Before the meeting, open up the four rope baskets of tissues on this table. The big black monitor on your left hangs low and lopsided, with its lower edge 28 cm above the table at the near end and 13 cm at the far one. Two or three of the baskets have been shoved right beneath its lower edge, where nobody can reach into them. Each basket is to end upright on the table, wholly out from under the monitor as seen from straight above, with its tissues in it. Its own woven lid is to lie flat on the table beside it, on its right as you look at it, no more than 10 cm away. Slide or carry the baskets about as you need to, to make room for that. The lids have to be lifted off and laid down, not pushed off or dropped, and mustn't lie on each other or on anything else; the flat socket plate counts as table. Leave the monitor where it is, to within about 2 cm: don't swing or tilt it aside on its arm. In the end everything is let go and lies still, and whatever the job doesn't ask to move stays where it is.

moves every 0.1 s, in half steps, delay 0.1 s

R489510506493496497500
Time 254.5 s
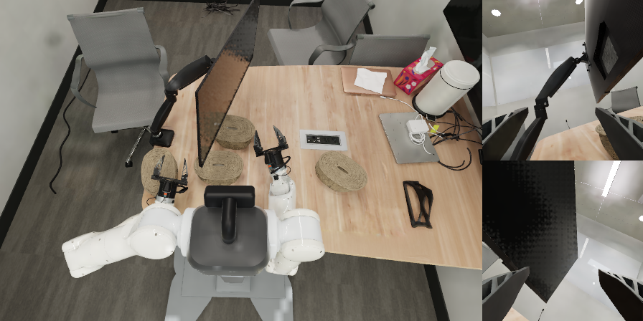C563 R527739413467450580585447502079e541760283 L433749382520464591596526490080e382719280

R477522512484492493500
R467526516477486488500
R462530516473484486500
R464528517472482485500
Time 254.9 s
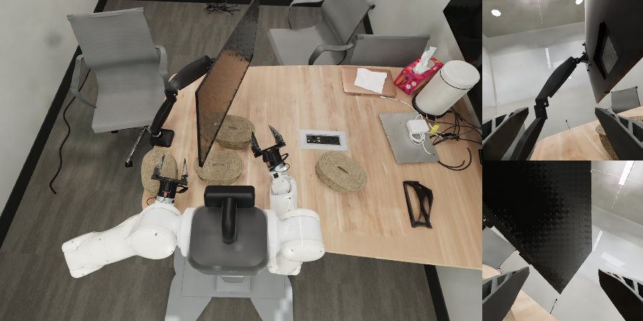C563 R523744416458463583581443515079e543760283 L433749382520464591596526490080e382719280

R465524515472482485500
R469520515472484485500
R470518513472482485500
R472518514473482486500
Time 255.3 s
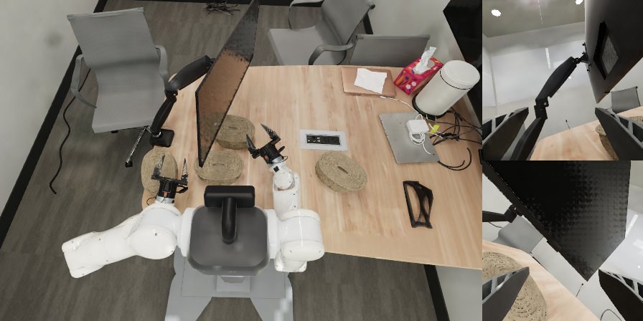C563 R516751419445488583571441538079e549760286 L433749382520464591596526490080e382719280

R472518514473484486500
R470518513472482485500
R472516514472482485500
R474518515472484485500
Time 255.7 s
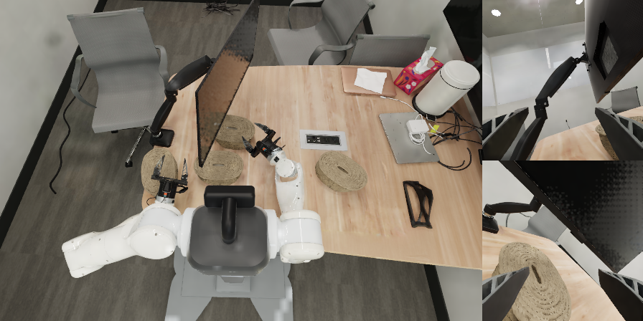C563 R510756421435511575559444559079e554759294 L433749382520464591596526490080e382719280

R472522514472484485500
R472520514472482485500
R474522515472482485500
R474522515472484485500
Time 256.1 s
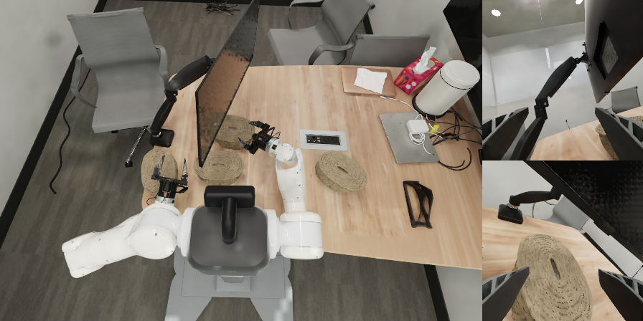C563 R505761424429534562545453576079e558757307 L433749382520464591596526490080e382719280

R474526515470484484500
R471526516470482484500
R472526518472482485500
R473526516472484485500
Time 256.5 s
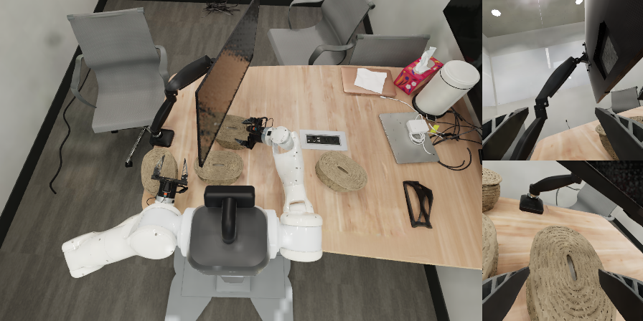C563 R499766426427553544530468590079e558751322 L433749382520464591596526490080e382719280

R474526515475488487500
R479520513482490492500
R483518508485492493500e499466541
R486514507489494495500e502470534
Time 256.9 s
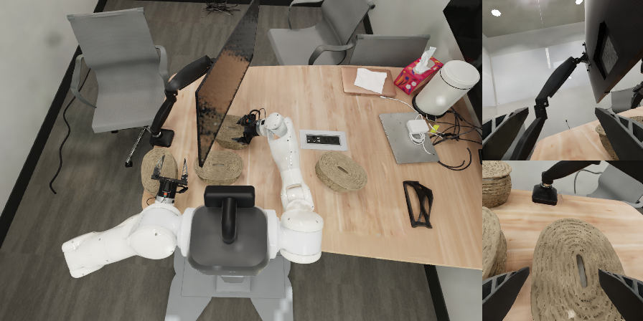C563 R494770429428564528520481596079e556743335 L433749382520464591596526490080e382719280

R490512507492496494500
R490512507492496494500
R489510506491494496500
R489510504493496497500
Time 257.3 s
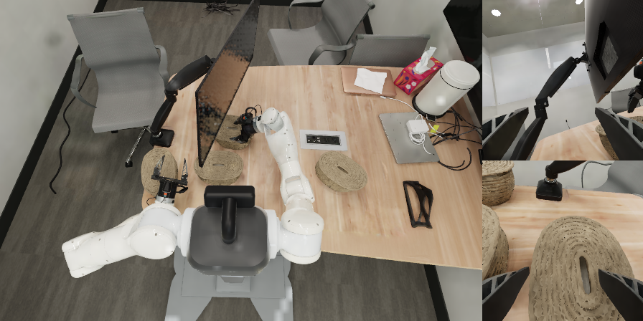C563 R492773430430568521516486598079e555738340 L433749382520464591596526490080e382719280

R489510504493496497500
R493508501495496498500e502484514
Re507490508
R504504502
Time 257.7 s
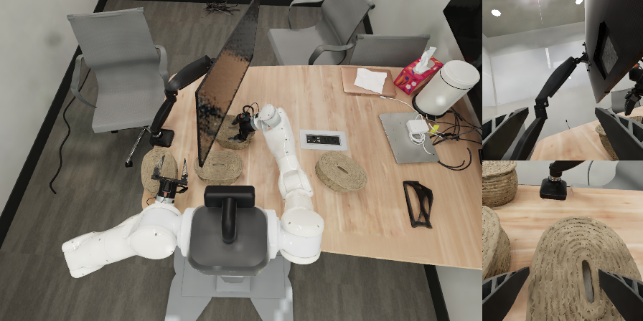C563 R490774431430570517513490599079e554735344 L433749382520464591596526490080e382719280

R502502501
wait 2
R488510497
R476518494
R474520489
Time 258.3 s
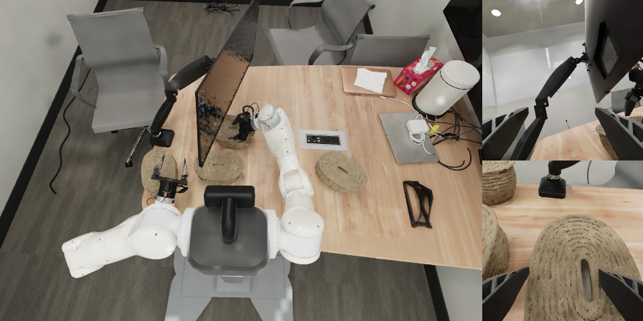C563 R489775431431570517514489599079e554735344 L433749382520464591596526490080e382719280

R488522492
R495522496
R497520497
R499516497
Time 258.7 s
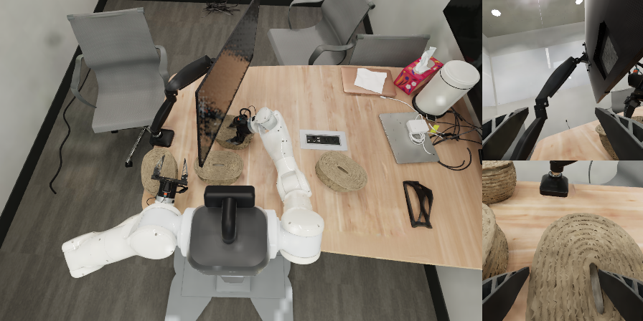C563 R487779430431570517514490599079e552736343 L433749382520464591596526490080e382719280

R499514497
R499516497
R497518497e507500499
R499514497e509500500
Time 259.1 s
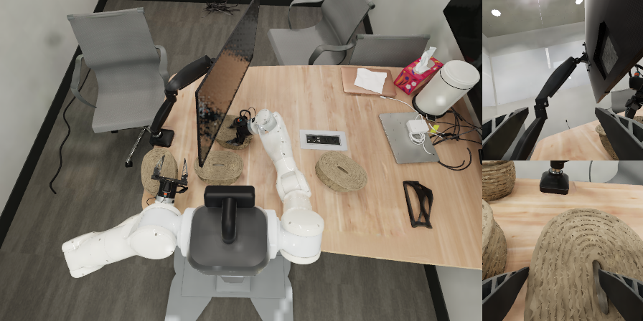C563 R486781430430570517514490599079e552736343 L433749382520464591596526490080e382719280

R503508499501500498476
R500500500503500499476
R500500500500500500486
R500502500500500500487
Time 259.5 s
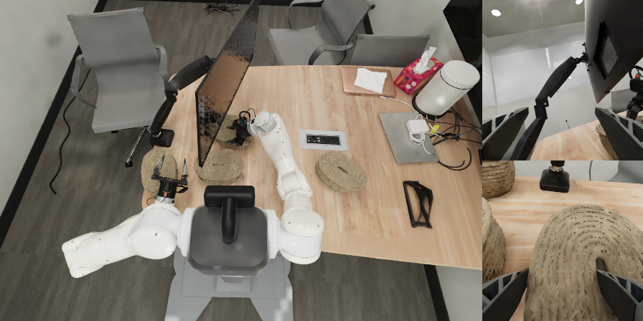C563 R486782430431570517514489599070e553736343 L433749382520464591596526490080e382719280

R500500500500500500487
hold
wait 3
R500484500
R500466500
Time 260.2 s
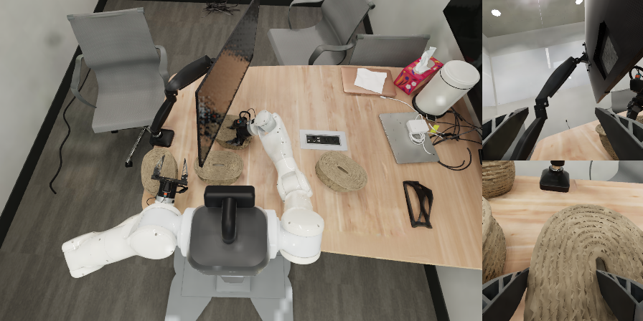C563 R486782429431570517514490599069e553736343 L433749382520464591596526490080e382719280

R519460502501504503490
R538462504503508503490
R558480502500512504490
R564488500499514506490
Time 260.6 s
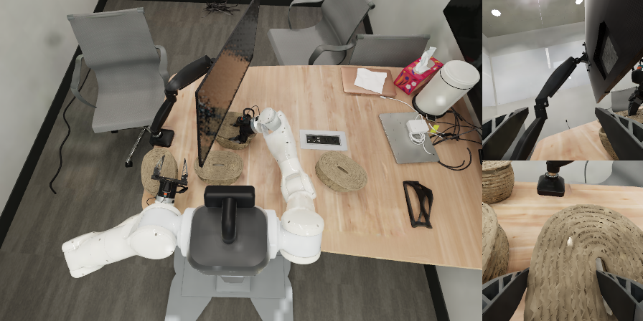C563 R492776430431569520518489598069e557737341 L433749382520464591596526490080e382719280

R572496502499518506490
R570496501500518504490
R570498501500520504490
R572500502499520506490
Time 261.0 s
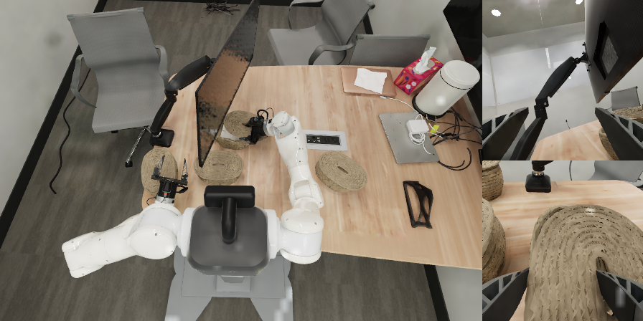C563 R506775430431567528530491595069e565740335 L433749382520464591596526490080e382719280

R572506502498520505490e537510466
R572506502498522504490e534508467
R572510502499522502490
R570512501498522504490
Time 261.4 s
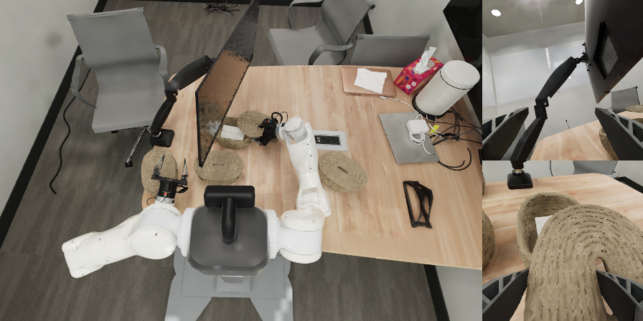C563 R520776430434565538544493589069e572742328 L433749382520464591596526490080e382719280

R570514501497524503490
R570518501497524501490
R569520503497522501490
R569522503496522500490
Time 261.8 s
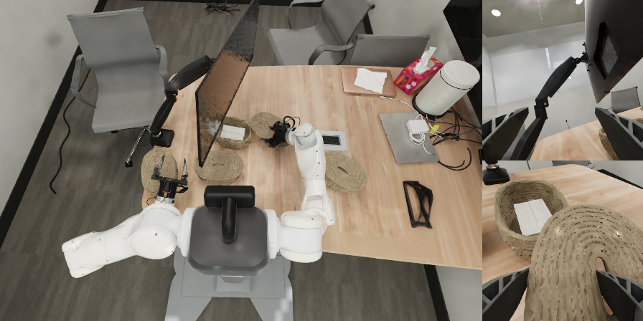C563 R534780430440565547558495581069e575745322 L433749382520464591596526490080e382719280

R569526503496522500490
R568530500496520500490
R568534500496520498490
R567534502496520498490
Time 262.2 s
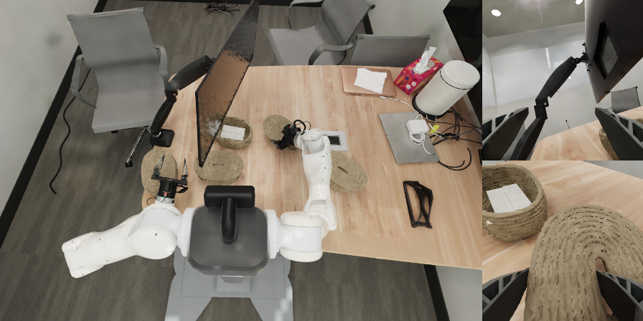C563 R548785431448567553569497572069e577746319 L433749382520464591596526490080e382719280

R564536500495518498490
R559534500496516498490
R539522500498510499490
R529522500499508497490
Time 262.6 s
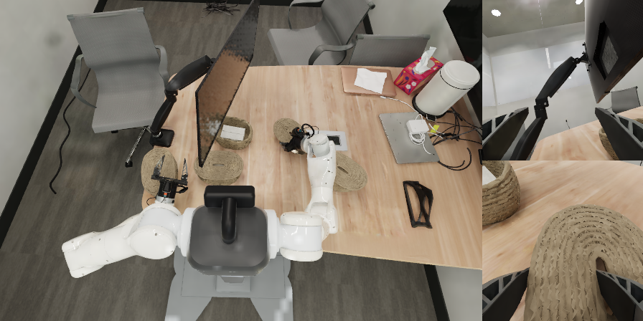C563 R560792431455569557577497563069e578746317 L433749382520464591596526490080e382719280

R527522503499508497490
R524524500498506499490
R520518500498504499490
R514512502
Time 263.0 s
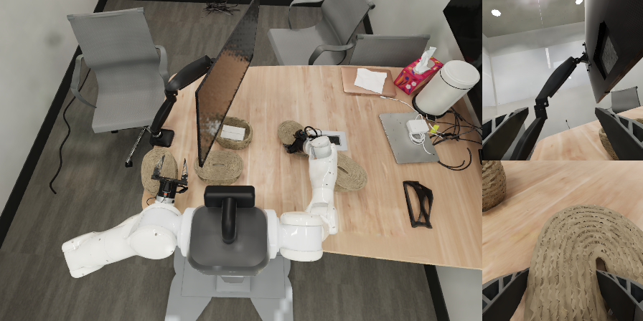C563 R565796431459570558580497560069e578746316 L433749382520464591596526490080e382719280

R507510503
R504510502500502500490
R501512503
R501514503
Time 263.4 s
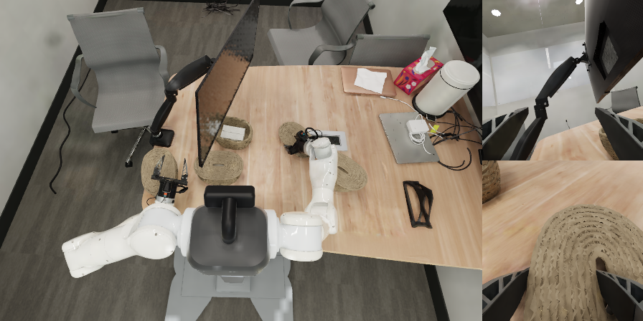C563 R566799431460571558581497559069e577746316 L433749382520464591596526490080e382719280

R502516501
R499508502
R499502502501502498514
R499502502500502500505
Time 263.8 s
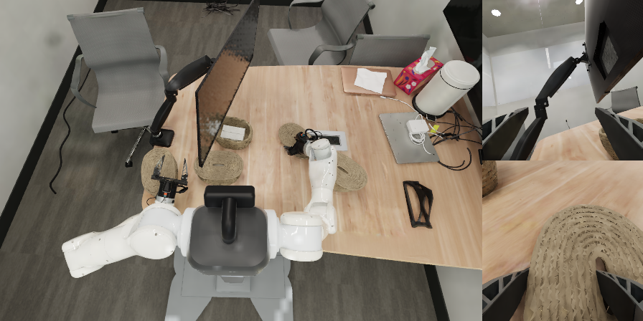C563 R566801431460571559581497559070e577747317 L433749382520464591596526490080e382719280

hold
hold
hold
hold
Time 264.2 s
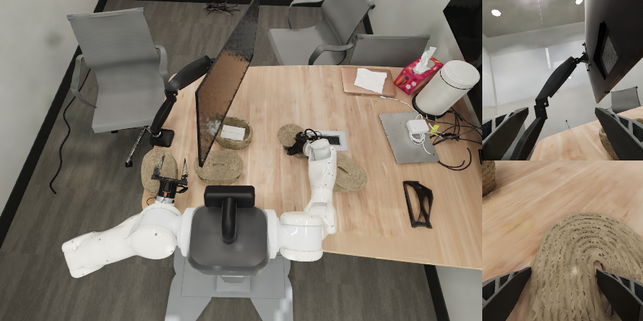C563 R566801431460571559581497558075e577747317 L433749382520464591596526490080e382719280

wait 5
R500484500
R500468500
R485454500503494499500
R466452498503490499500
R448460494503486499468
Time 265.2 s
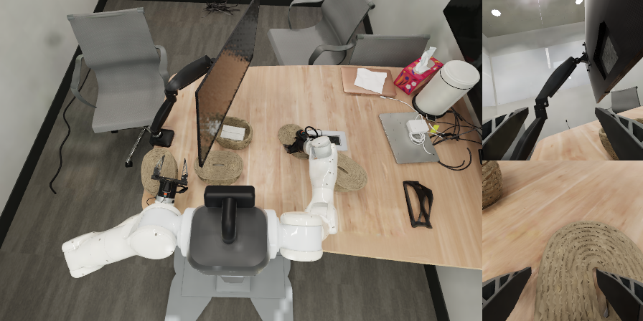C563 R564795431459571558580497560075e578746316 L433749382520464591596526490080e382719280

R441466495503482499468
R437470494503480499480
R436466495504480500500
R436466495503480499500
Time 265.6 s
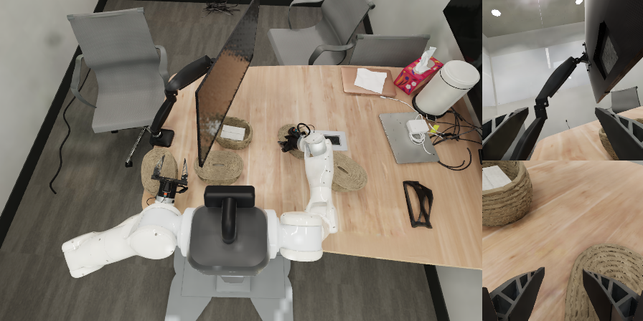C563 R552789430453570553572496569043e578746317 L433749382520464591596526490080e382719280

R434468495503478499500
R434468496503476499500
R434470495503476499500
R434470496503476499500
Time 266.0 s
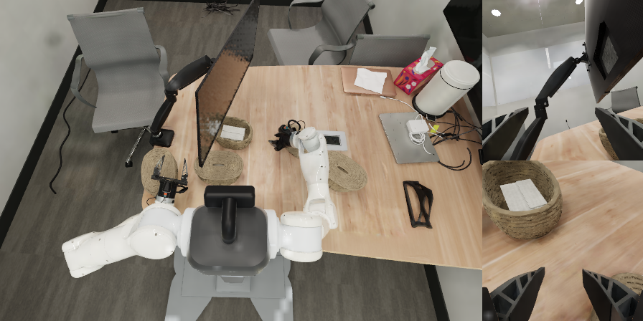C563 R540784428445570546561495579043e577745320 L433749382520464591596526490080e382719280

R432472496501476498500
R432476496500476500500
R433478494500476500500
R433480492498476499500
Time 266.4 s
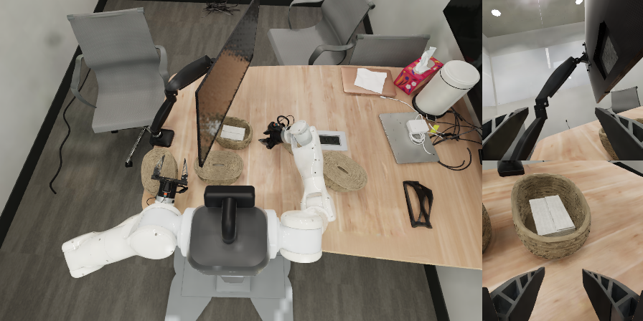C563 R526779427439570536547495588043e575743326 L433749382520464591596526490080e382719280

R433480494498476499500
R433484494500478500500
R433488494500478500500
R433494494498478499500
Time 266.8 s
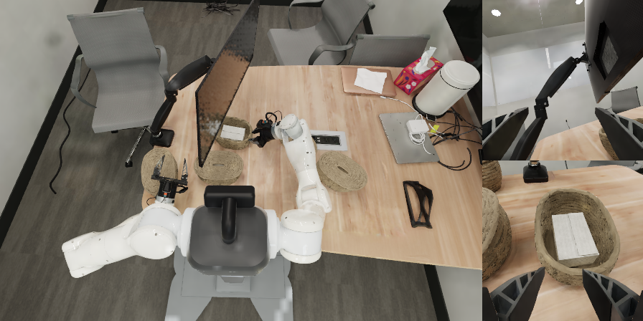C563 R512776425434571525532496595043e570740333 L433749382520464591596526490080e382719280

R433494494498480499500
R460496497498488499500
R466498498499490502500e496484518
R464500497499490502500e495482520
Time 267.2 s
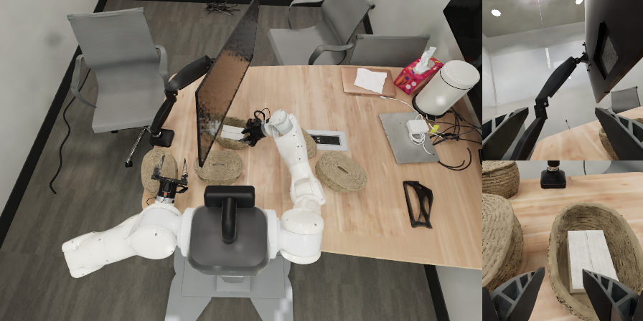C563 R501776424431571516520498598043e565738338 L433749382520464591596526490080e382719280

R463502494498490499500
R475498497500494500500
R478498499500494500500
R480498500
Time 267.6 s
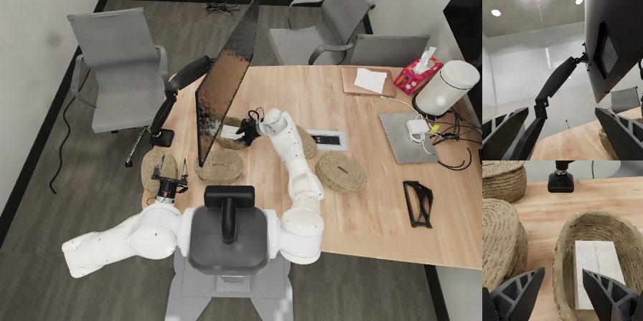C563 R495776423430571511515499599043e563735341 L433749382520464591596526490080e382719280

R479498497500496500500
R484500497
R483500499500496500500e501486512
R485498500e503484512
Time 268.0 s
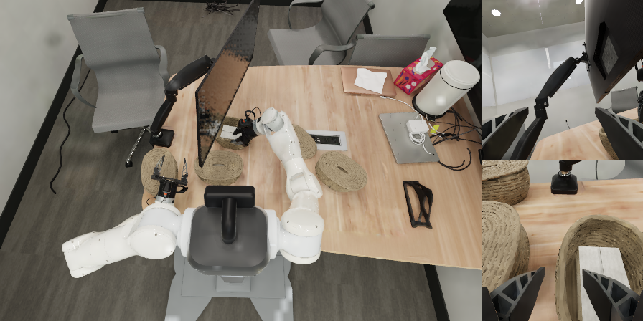C563 R491777422430570509513500599043e561735342 L433749382520464591596526490080e382719280

R491500500501496498500
R491500500
R494496499
R498496499
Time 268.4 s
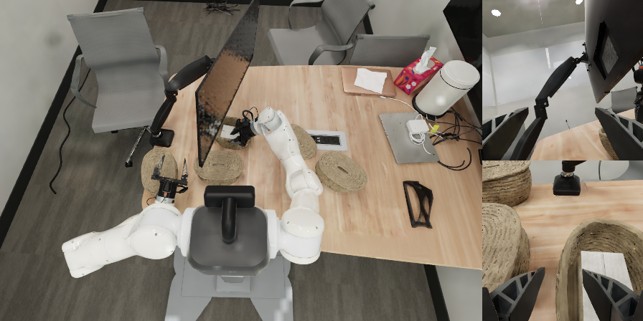C563 R489777423430571508511500599043e561733344 L433749382520464591596526490080e382719280

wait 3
R498510499
R498522499
R498532499
R499534497
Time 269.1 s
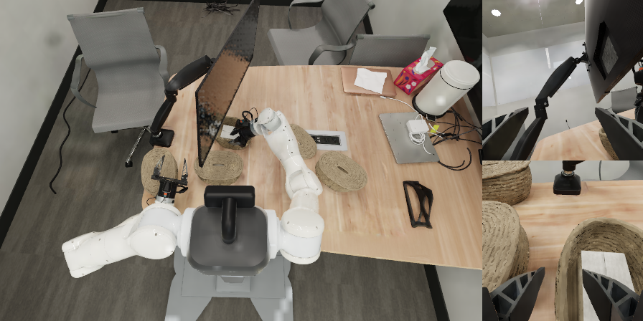C563 R489779423430571508511499599043e561733343 L433749382520464591596526490080e382719280

R501530498
R500522500
R500518500
R498516499
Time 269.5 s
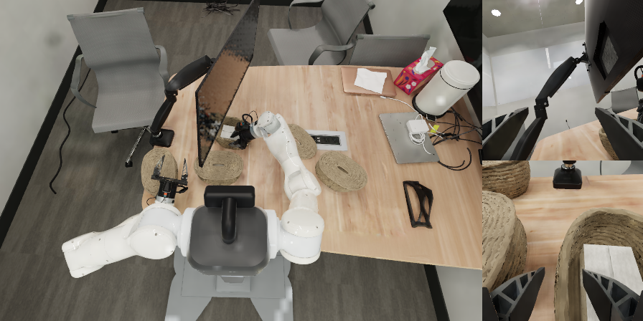C563 R489784423430571508511500599043e560734343 L433749382520464591596526490080e382719280

R498518499
R498518499
R501520498
R499514497
